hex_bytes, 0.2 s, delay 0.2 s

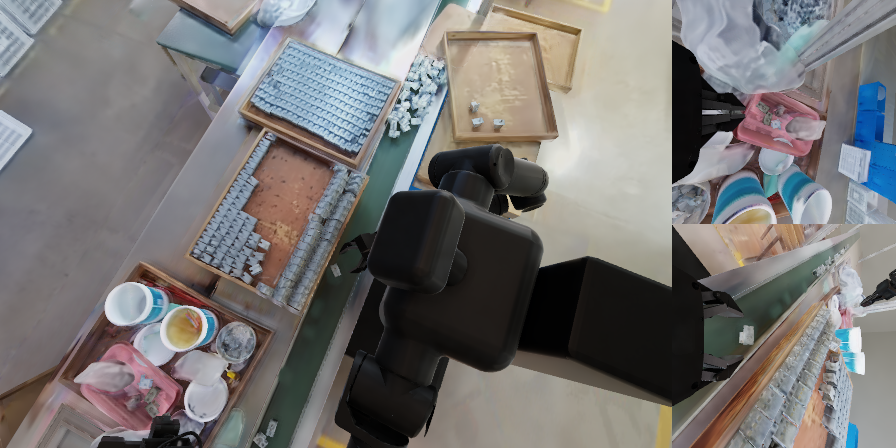R 38 1053 177, -69 63 -35, -44 2 90, 61. L -453 933 -260, -55 83 11, 19 0 98, 6. Camera 1101, 0 96 28, 100 0 0

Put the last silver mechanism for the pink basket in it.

7DF7EF8AF8008008006BF86786295475C76B946FFF
